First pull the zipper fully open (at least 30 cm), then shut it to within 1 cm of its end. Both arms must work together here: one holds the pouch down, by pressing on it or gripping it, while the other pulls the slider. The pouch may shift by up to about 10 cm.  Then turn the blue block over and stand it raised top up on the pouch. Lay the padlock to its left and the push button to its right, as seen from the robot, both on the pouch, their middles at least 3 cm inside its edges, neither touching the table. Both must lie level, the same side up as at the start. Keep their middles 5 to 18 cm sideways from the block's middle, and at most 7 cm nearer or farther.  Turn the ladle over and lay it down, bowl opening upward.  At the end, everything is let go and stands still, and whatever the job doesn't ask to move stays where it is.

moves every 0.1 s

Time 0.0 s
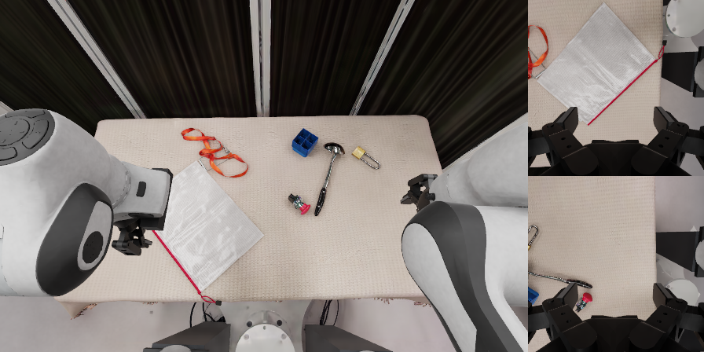C567 R571639284501600502495502400085e565558164 L443639287500600501496501400085e440558167

R493504501500500501460 L500504498500502499460
R485509501500500503460 L501507496499503499460
R473517502500501506460 L502514493499506497460
R462525502500501508460 L502521489498508496460
R459530502500502508460 L503525487498509495470
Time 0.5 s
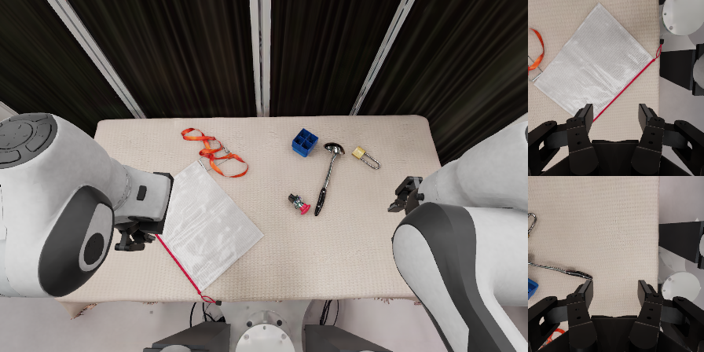C567 R564642285496600503495502400047e566557165 L443641285500600500492500400047e440558167

R457533501500502508460 L504527487498510494480
R456533501500503508460 L506526487498510493490
R456533501500503509468 L507526486498511493500
R466526500500503507478 L507521489499508494500
R467526500499503507488 L507521489499508493500
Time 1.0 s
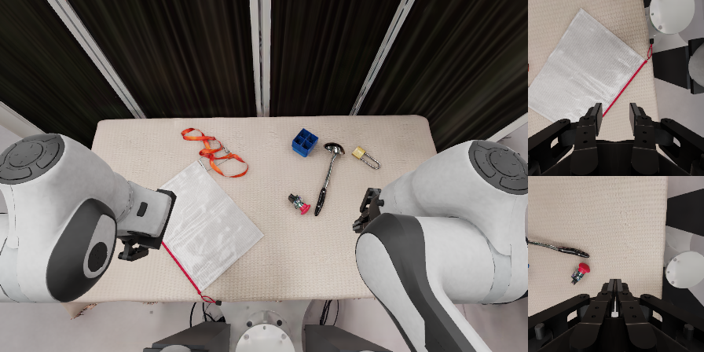C567 R549651286486599503494503400002e568556169 L443649281505600495481496402032e437558167

R465527500500503507500 L507522489499509493500
R459530501500503508500 L507524488499510492500
R467526500499503506500 L507520490500508493500
R466528499499502506500 L507521490499508493500
R465528501499503507499 L508522489499509493500
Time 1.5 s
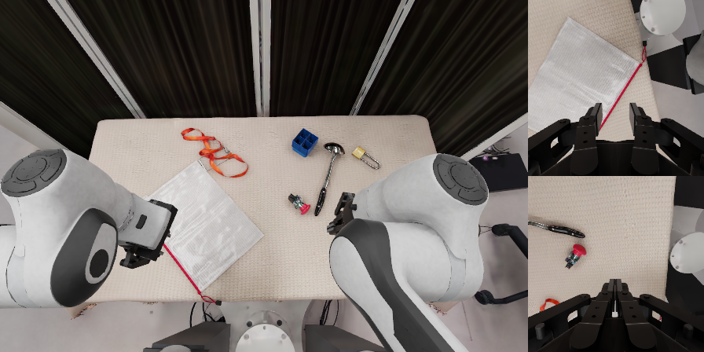C567 R537659287477597504493503400001e570553175 L444655278509599493472496404032e435558167

R460530501500503508499 L508524488499510493500
R468526500499502506499 L508521490499508494500
R467528499499501506499 L508522490499508494500
R466528500499501507499 L508523490498508493500
R461531501500501508499 L508525489498509493500
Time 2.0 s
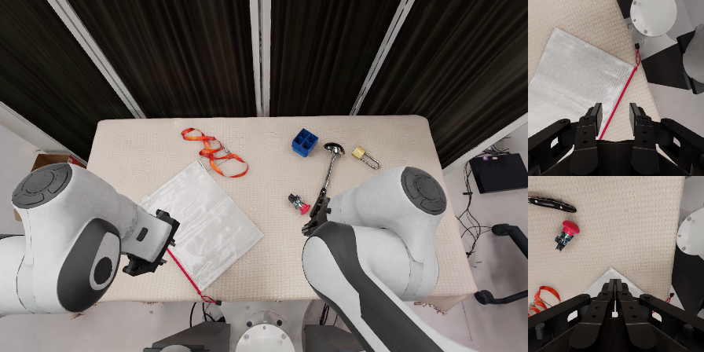C567 R523666288468595505490502401001e570551184 L445662274513599490463495407032e434558168

R470527500500500506499 L507522491498508494500
R470529501500500506499 L507523491498508494500
R468529502500500506499 L507524490498509493500
R463531503500501507499 L507526489498509493500
R471526503500500505499 L507523491498507494500
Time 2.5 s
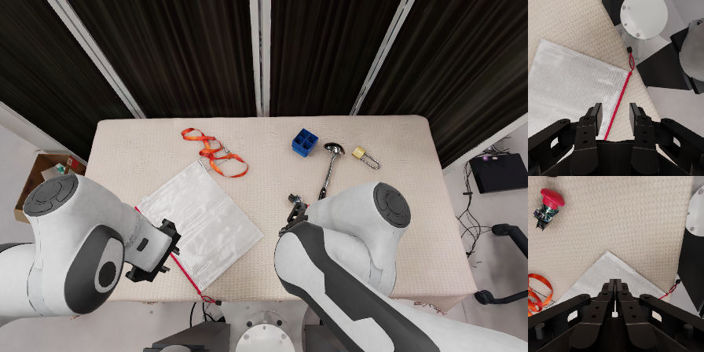C567 R510674287460591506489502401001e568549196 L445668271516598486454495411032e432557170

R469527505500500506499 L507523491498508494500
R467527507500500507499 L508524490498509493500
R462529509500500508499 L508526489497510493500
R470526508500500505499 L507523491498507494500
R470529509500500504499 L507523491498507494500
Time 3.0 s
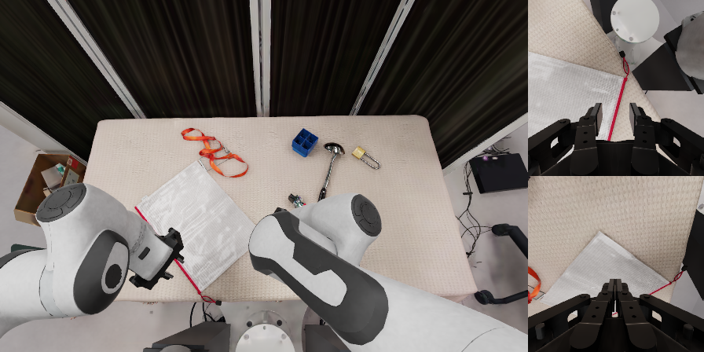C567 R498682287451587506488500401001e561550208 L446675267519596482446496416032e430556174

R468531510501500505499 L507524490498508494500
R463534510501500506499 L507526488497509493500
R471529509501500504499 L506522490497508494500
R472534509 L506523490497508494500
R472538510501500501499 L506525490498508494500
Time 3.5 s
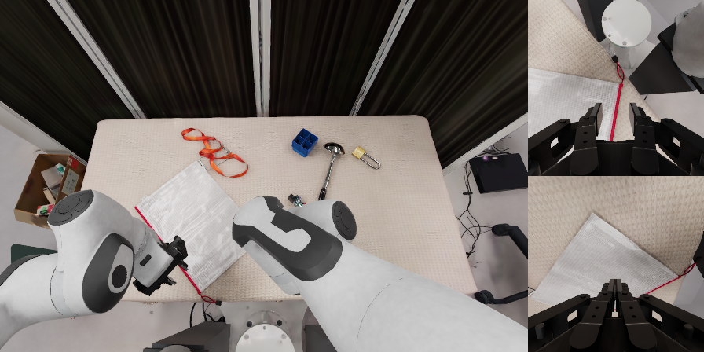C567 R487690288445583507487500401001e551552219 L447681264522595478438496422032e429554179

R468542509 L507527489497509493500
R475536508 L506523490498507494500
R478541508 L506527488497508494500
R479544508 L506531486497510494500
R484537507 L506527488497508495500
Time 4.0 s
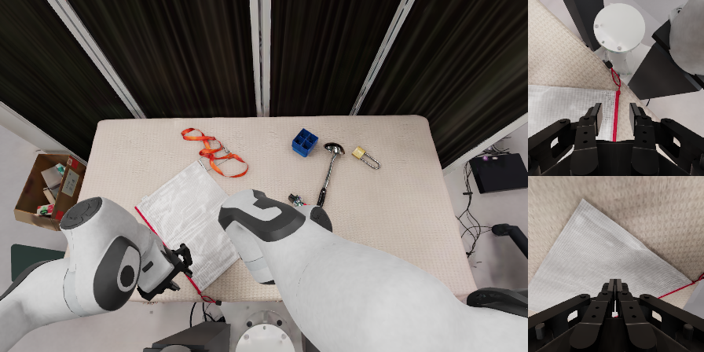C567 R478701289444582507487500401001e542558229 L448688260525593473430498428032e428552187

R489536506 L508533486497507496500
R493532505 L508534487498505497500
R496526505 L508532488498504497500
R497522504 L507530488498503498500
R498519504 L506527490
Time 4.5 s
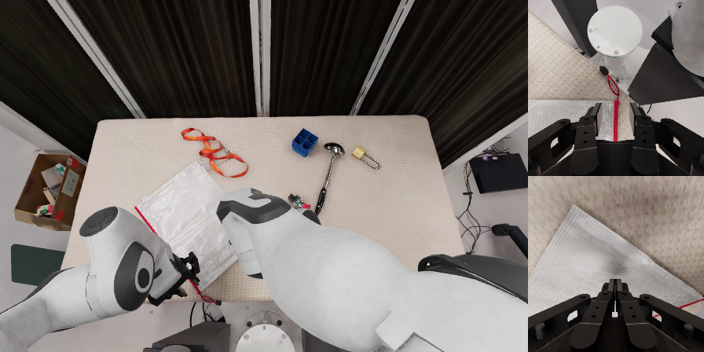C567 R476710290444583507487499401001e536563236 L451697257527592471427499432032e430550198

R499516504 L505525491
R499515503 L504522492
R500514503 L503520492
R500513503 L502516493e523498525
R501514502 L502515493e524499523
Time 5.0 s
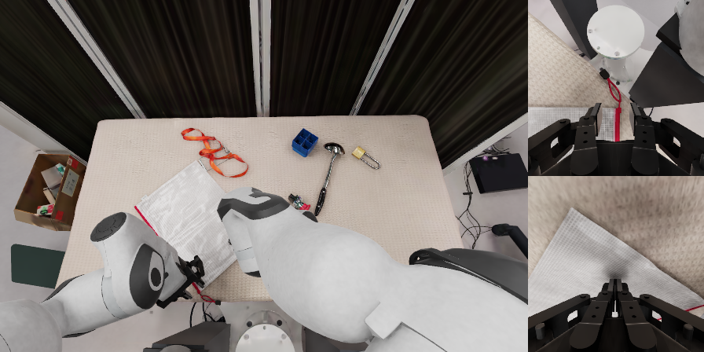C567 R476712290444583507487500401001e535564237 L453703256527591470427500432032e433549206

R501516502 L500515493
R501517502 L499516493
R501518501 L498514494
R501518501 L498511494
R502518501 L498508495
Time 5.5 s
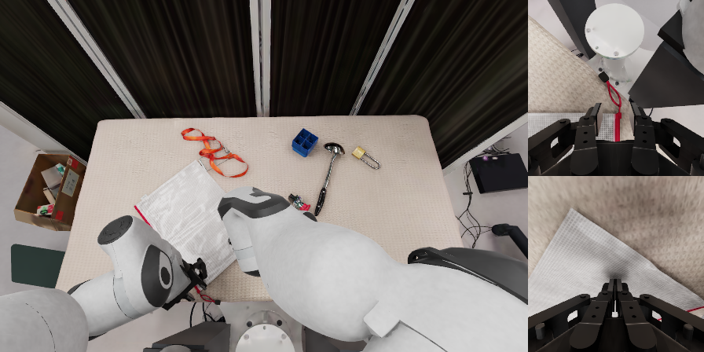C567 R475712290444582508487501401001e535564237 L454705254527591469426499432032e438549211

R502517501 L498506496
R502517501 L497505497
R502517501 L497505497
R502517500 L498505497
R502517500 L498504497
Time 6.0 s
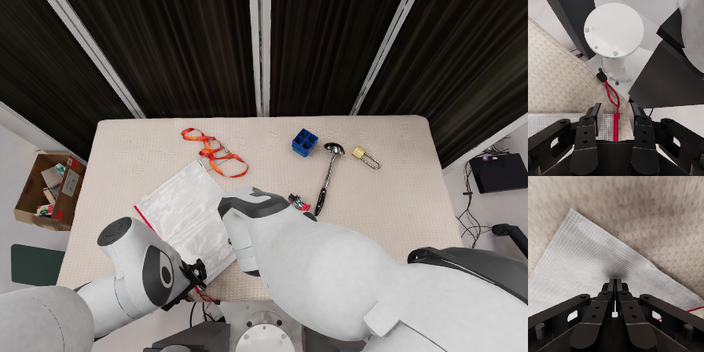C567 R475712290444582508487501401001e535565237 L453706254527591470426499433032e439549212

R502517500 L499503498
R502517500
R502517500
R502517500
R502517500
R502517500
R502517500
R502517500
R502517500
R502517500
R502517500
R502517500
R502517500
R502517500
R502517500
R502517500
R502517500 L501501501
R502517500 L500503501
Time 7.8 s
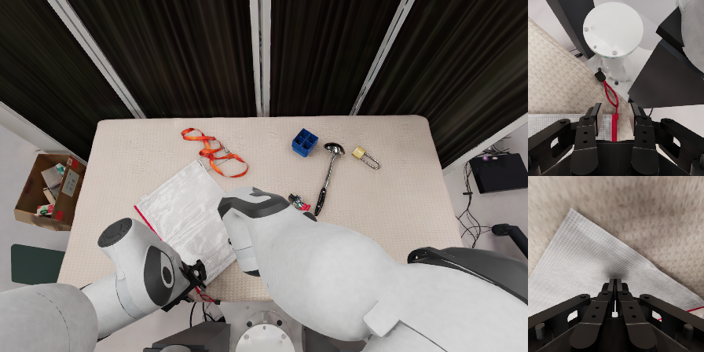C567 R475712290444582508487501401001e535565237 L453707254527591470426499433032e440549213

R502517500 L500507501
R502517500 L500510500
R502517500 L499512499
R502517500 L499512498
R502517500 L500513498
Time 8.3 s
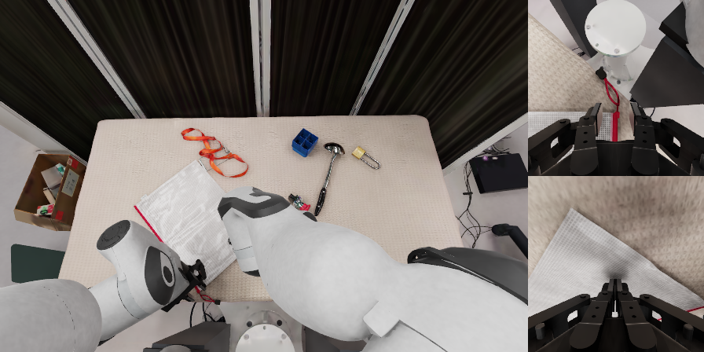C567 R475712290444582508487501401001e535565237 L453709254528592471427501432032e440550215

R502517500 L501512499
R502517500 L501510500
R502517500 L501508501
R502517500 L501507502
R502517500 L502506503
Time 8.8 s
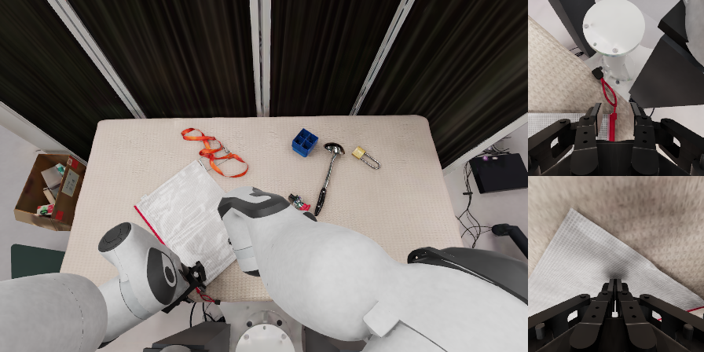C567 R475712290444582508487501401001e535565237 L452710253528592471427501432032e441550218

R502517500 L502505503
R502517500 L502505503
R502517500 L501504502
R502517500 L500502501
R502517500
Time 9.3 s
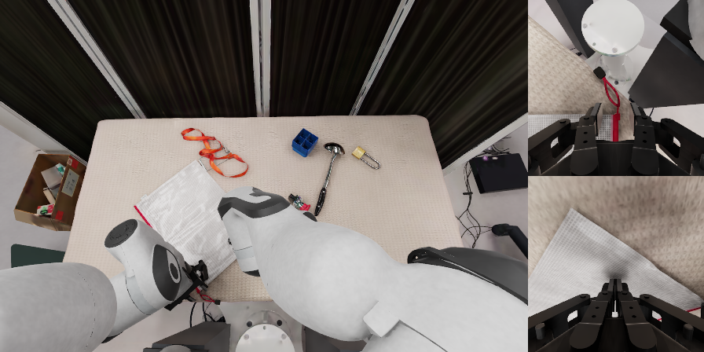C567 R475712290444582508487501401001e535565237 L453712254527591469426499433032e442551221

R502517500
R502517500
R502517500
R502517500
R502517500
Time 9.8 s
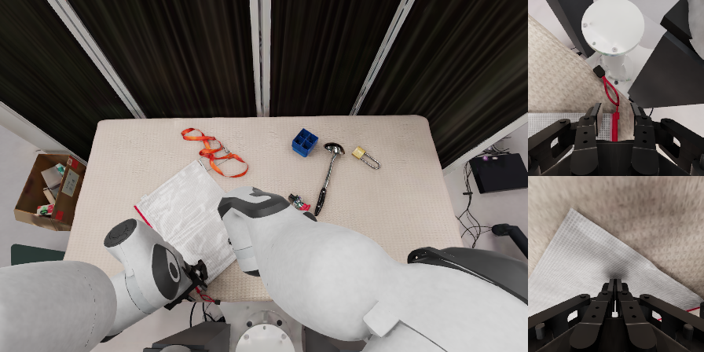C567 R475712290444582508487501401001e535565237 L453712254527591469426499433032e442551222

R502517500
R502517500
R502517500
R502517500
R502517500
R502517500
R502517500 L500500498
R502517500 L500500497
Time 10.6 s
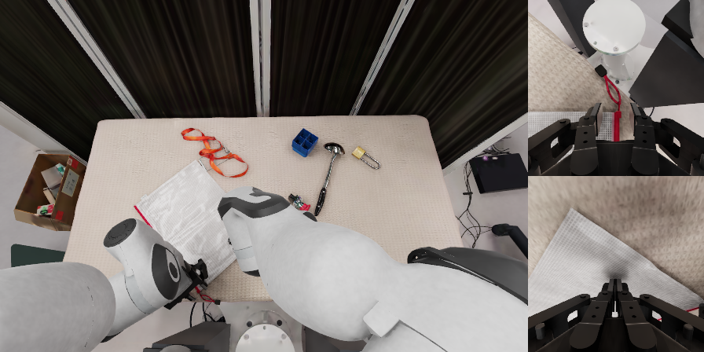C567 R475712290444582508487501401001e535565237 L453712255527591470426500433032e442551221

R502517500 L500500497
R502517500 L500500498
R502517500
R502517500
R502517500
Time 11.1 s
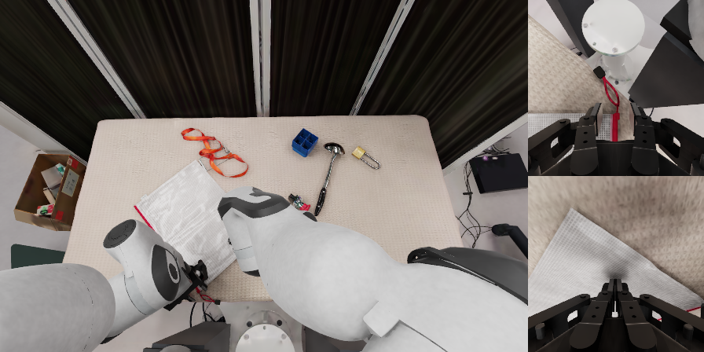C567 R475712290444582508487501401001e535565237 L453712254527591470426499433032e442551221

R502517500 L500500500500500500468
R502517500 L500500500500500500468
R502517500 L500500500500500500472
R502517500 L500500500500500500481
R502517500 L500500500500500500487
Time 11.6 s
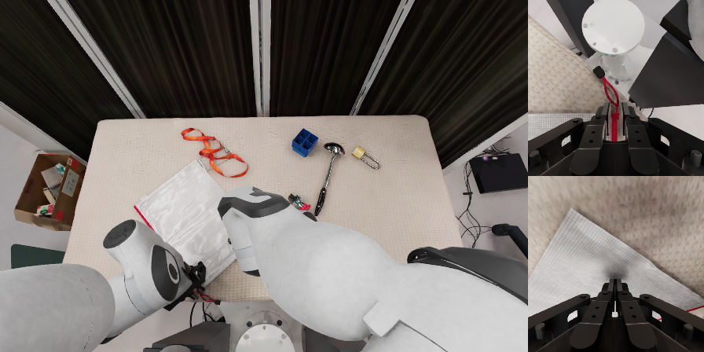C567 R475712291444582508487501401001e535565238 L453712254527591470426499433013e441551221

R502517500 L500500500500500500487
R502517500 L500500500500500500487
R502517500
R502517500
R502517500
R502517500
R502517500
R502517500
R502517500
R502517500
R502517500
R502517500
R502517500
R502517500
R502517500 L499498501
R502517500 L498495502
R502517500 L493495508
R502517499 L488494513
R503518499 L479495524
R503518499 L472496533
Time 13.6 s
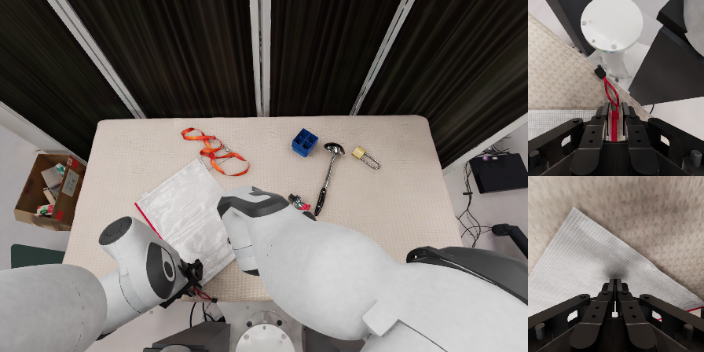C567 R475712291444582508487501401001e534565238 L450710257527592470425500434013e440551220

R504518498 L469497537
R505518497 L465499540
R506519497 L464501542
R506519496 L462503544
R506519496 L470503533
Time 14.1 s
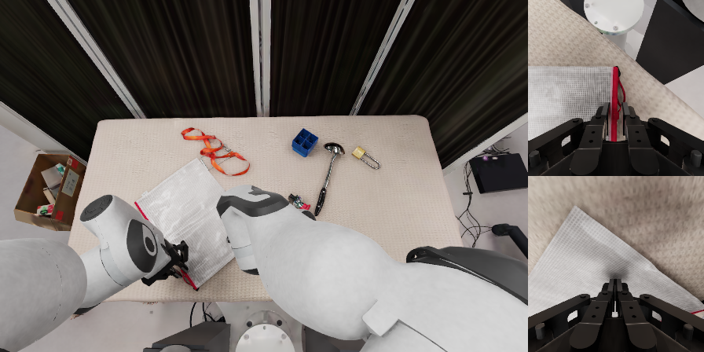C567 R474711291443582509487501401001e534565238 L440709269527592472426501433013e438552226

R506519496 L469504534
R506519496 L468504535
R506519496 L464504539
R506519496 L470505532
R506519496 L467506534
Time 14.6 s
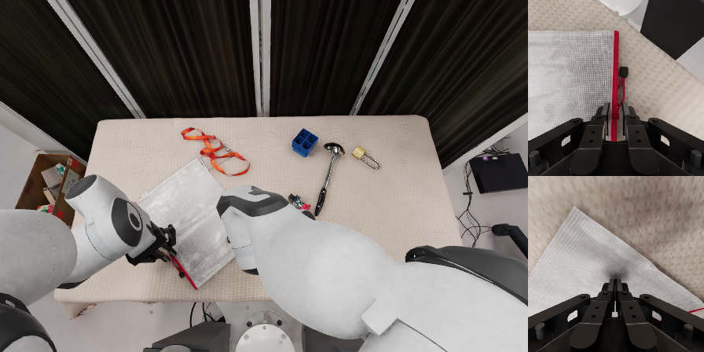C567 R474712291443582508487501401001e534565238 L430708279527592472426501433013e436554233

R506518496 L466506535
R506517496 L463506539
R506517496 L470506530
R506517496 L468507532
R506517496 L467508533
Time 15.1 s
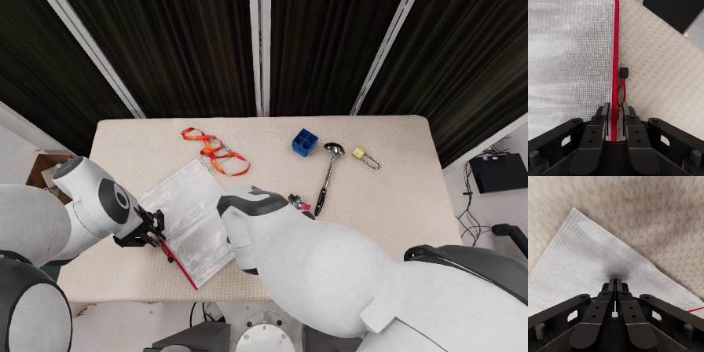C567 R474712291443582509487501401001e534565238 L421708290527592472426501433013e435557240

R506517496 L462507537
R506517496 L469507530
R506517496 L467508531
R506517496 L466508533
R506517496 L462508536
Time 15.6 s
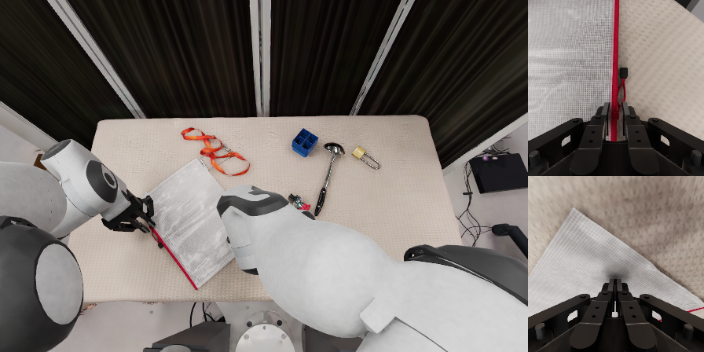C567 R474712291443582509487501401001e534565238 L412708300527592472426501432013e433562247

R506517496 L468508529
R506517496 L469509528
R506517496 L471509525
R506517496 L472508524
R506517496 L474508523
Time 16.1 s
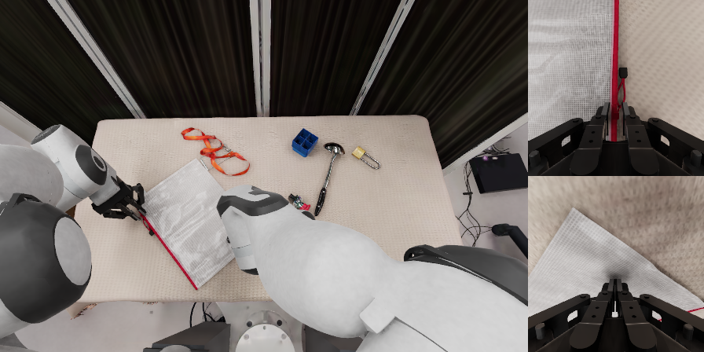C567 R474712291443582509487501401001e534565238 L404708309527592472426501432013e430566253

R506517496 L476507520
R506517496 L480507516
R506517496 L482507513
R506517496 L484507511
R506517496 L484507510
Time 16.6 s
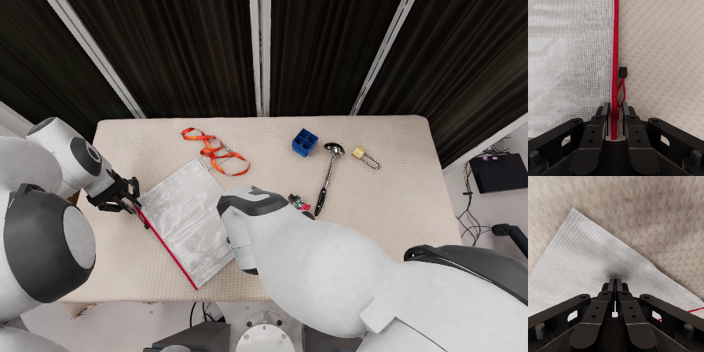C567 R474712291443582509487501401001e534565238 L400708314527592472426501432013e429569257

R506517496 L485506510
R506517496 L484506510
R506517496 L486506509
R506517496 L488506507
R506517496 L490506504
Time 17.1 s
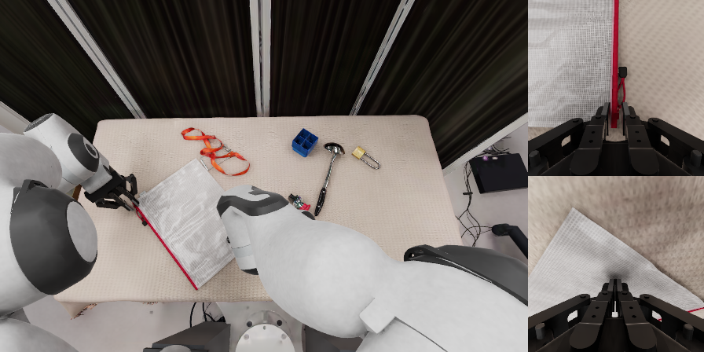C567 R474712291443582509487501401001e534565238 L398708316527592471426501432013e428571259

R506517496 L491506503
R506517496 L491506502
R506517496 L492505502
R506517496 L494504502
R507517496 L497503501
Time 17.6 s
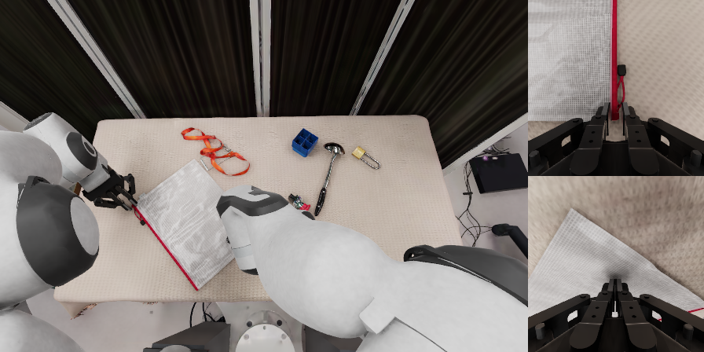C567 R474712291443582508487501401001e534565238 L395710316527591470426500432013e427573260

R507517496
R507517497
R507517496
R507517496 L500498500
R507517496 L500498500
R507517497 L500498500
R507517496 L500498500
R507517496 L500498500
R507517496 L500498500
R507517496 L500498500
R507517496 L500498500
R507517496 L500498500
R507517496
R507517496
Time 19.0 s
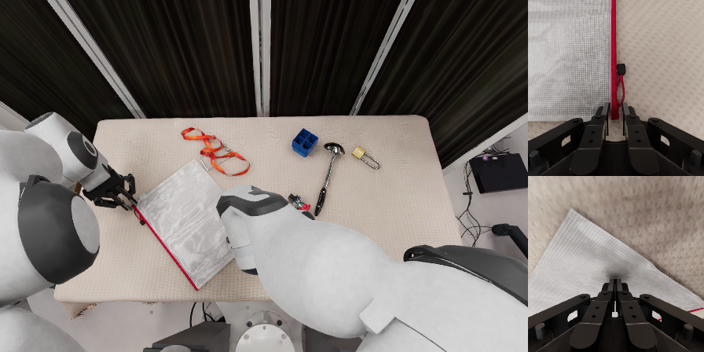C567 R474712291443582509487501401001e534565238 L395710317527591469426499433013e427573261

R507517496
R507517496
R508517496
R508517496
R508517496
R508517496
R508517496
R508517496
R508517496 L507501493
R508517496 L512501488
R508517496 L522501477
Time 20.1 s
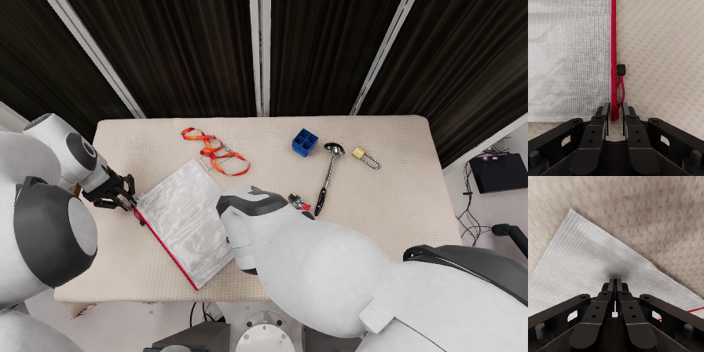C567 R474712291443582509487501401001e534565238 L396710315527592470426500432013e427572259

R508517496 L532501468
R508517496 L536500464
R508517496 L540499460
R508517496 L541498459
R508517496 L542498457
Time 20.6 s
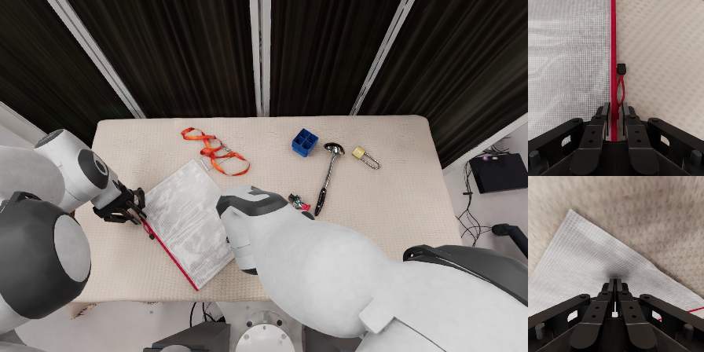C567 R474712291443582509487501401001e534565238 L406710304527591470426499432013e430566253

R508517496 L533498467
R508517496 L534498467
R508517496 L534499466
R508517496 L538499462
R508517496 L531500469
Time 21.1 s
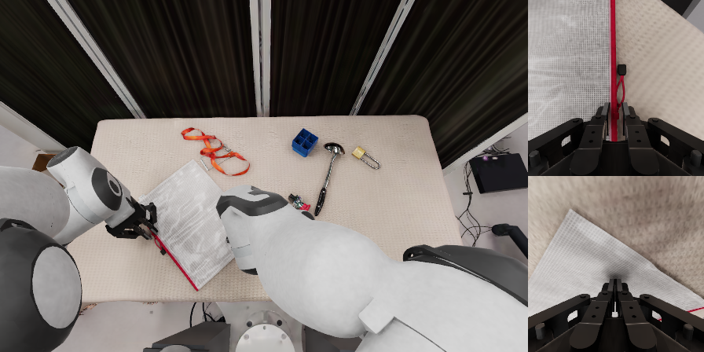C567 R474712291443582509487501401001e534565238 L416710293527591470426499433013e433560245

R508517496 L532499468
R508517496 L534499467
R508517496 L537500462
R508517496 L531500469
R508517496 L533500468
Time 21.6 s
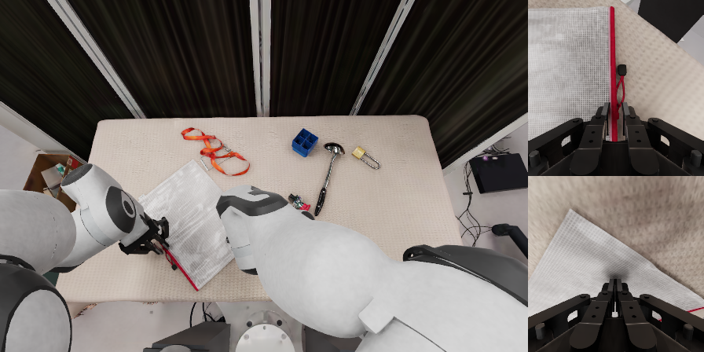C567 R474712291443582509487501401001e534565238 L426710283526592469425499433013e435556238

R508517496 L534500466
R508517496 L537500462
R508517496 L531500469
R508517496 L532500467
R508517496 L534500466
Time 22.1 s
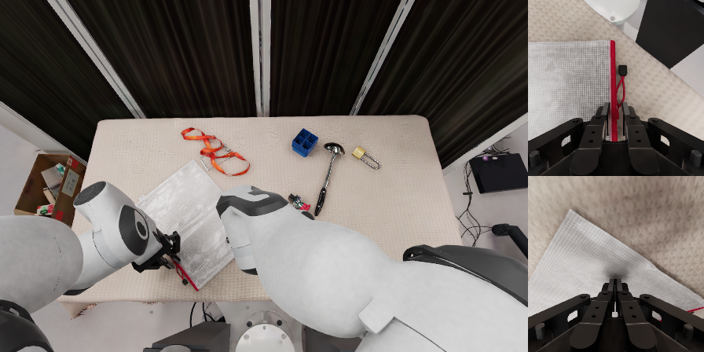C567 R474712291443582509487501401001e534565238 L435710273526592470425499433013e437553231

R508517496 L537501462
R508517496 L531500468
R508517496 L530500470
R508517496 L528499472
R508517496 L527499473
